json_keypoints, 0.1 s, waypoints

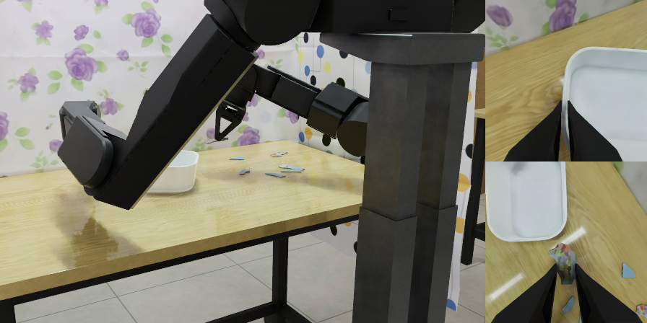R 499 2 108, 21 37 -90, 84 -54 -3, 28. L 561 308 62, 56 -27 -78, -43 -90 0, 8. Camera -642 637 381, 82 -51 -25, -52 -85 0
{"right": {"points": [473.5, -42.2, 216.1, 478.2, 15.3, 108.2, 518.9, -10.8, 106.9]}, "left": {"points": [493.7, 339.8, 156.0, 554.9, 294.8, 62.0, 567.1, 320.2, 62.0]}}

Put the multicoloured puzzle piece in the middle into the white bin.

{"right": {"points": [476.5, -13.2, 227.1, 482.4, 39.0, 117.2, 518.7, 18.2, 117.2]}, "left": {"points": [494.0, 339.5, 156.3, 556.4, 297.6, 62.1, 565.7, 317.4, 62.0]}}
